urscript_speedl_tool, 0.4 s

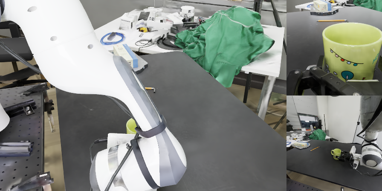R -7 535 621, 3 19 98, 100 3 -4, 88. Camera 585, 0 53 85, 100 0 0

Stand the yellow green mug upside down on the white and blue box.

speedl(in_tool([0.000, 0.000, 0.031, 0.00, -0.01, 0.00]), a=5)
rq_move(0)
